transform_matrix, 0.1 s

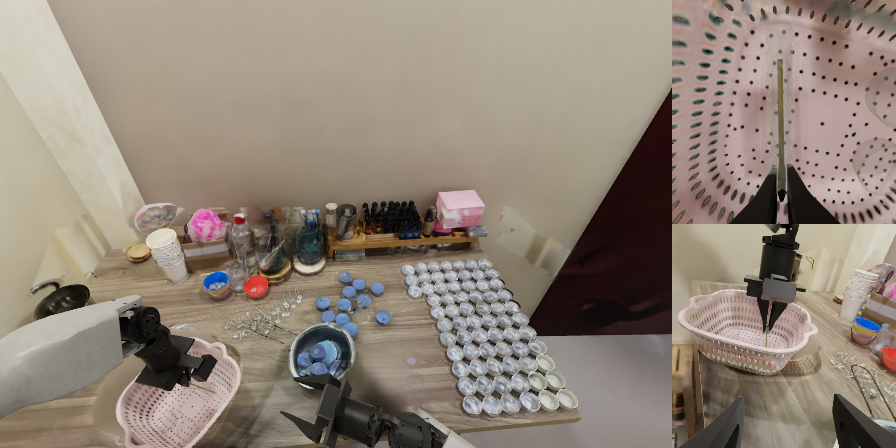R 411 146 128, 36 93 -10, 92 -33 20, 54. L 479 392 45, -4 -13 -99, -97 26 0, 6. Base. Camera 156 58 748, 76 1 -64, 0 -100 -2
right matrix: -0.158 0.921 0.356 0.411 0.162 -0.332 0.929 0.146 0.974 0.204 -0.097 0.128; gripper: 0.054
left matrix: -0.253 -0.967 -0.036 0.479 -0.958 0.255 -0.129 0.392 0.134 0.002 -0.991 0.045; gripper: 0.006
base: 0.000 0.000 0.000

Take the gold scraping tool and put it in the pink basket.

right matrix: -0.157 0.921 0.355 0.411 0.161 -0.331 0.930 0.146 0.974 0.204 -0.097 0.128; gripper: 0.055
left matrix: -0.252 -0.967 -0.037 0.479 -0.958 0.255 -0.128 0.392 0.133 0.003 -0.991 0.040; gripper: 0.000
